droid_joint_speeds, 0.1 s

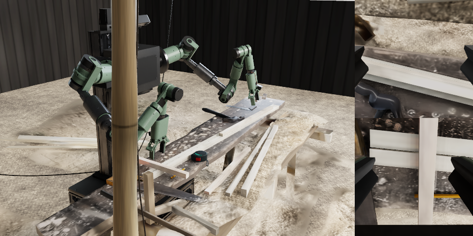R joints 151 -67 -121 -108 82 130 -98, 296 -257 99, -12 0 -99, 0 100 0, 65. L joints 42 70 -89 -109 -31 143 -37, 462 528 175, 19 10 -98, 13 -99 -8, 75. Camera 1229 -1488 845, -52 78 -34, 83 55 0

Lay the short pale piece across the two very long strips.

[0.03, 0.07, 0.10, -0.06, 0.05, 0.07, 0.02, 0.00, 0.00, 0.00, 0.00, 0.00, 0.00, 0.00, 0.00, 0.00]
